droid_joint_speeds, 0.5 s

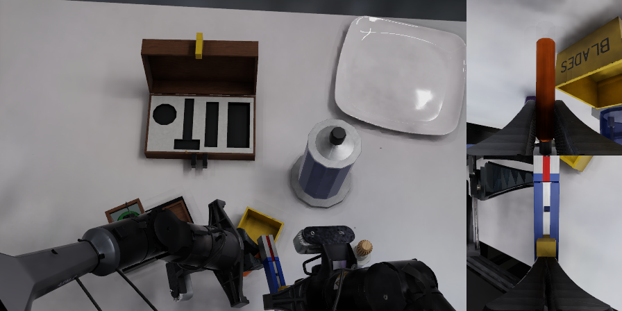R joints 31 68 -35 32 51 0, 143 -109 137, 2 47 -88, 20 -87 -46, 0. L joints -46 104 -51 -67 23 -99, 213 -55 78, 8 -63 -77, 95 29 -14, 14. Camera 8 -37 985, 38 3 -92, 8 -100 0

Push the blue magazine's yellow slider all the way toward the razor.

[-0.05, 0.20, -0.13, 0.03, -0.04, -0.09, 1.00, 0.00, 0.01, 0.00, 0.00, 0.00, 0.00, 1.00]
